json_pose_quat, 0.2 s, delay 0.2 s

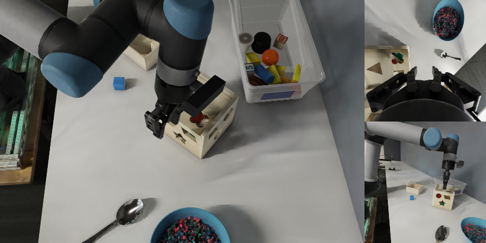R 525 -280 186, -17 -19 -97, -65 -72 26, 45. Camera 542 -604 841, 2 45 -89, 100 -6 -1
{"arm": {"position": [0.525, -0.280, 0.186], "rotation": [0.121, 0.926, -0.356, -0.047], "gripper": 0.045}}

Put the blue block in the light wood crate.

{"arm": {"position": [0.498, -0.228, 0.185], "rotation": [0.094, 0.951, -0.290, -0.041]}}
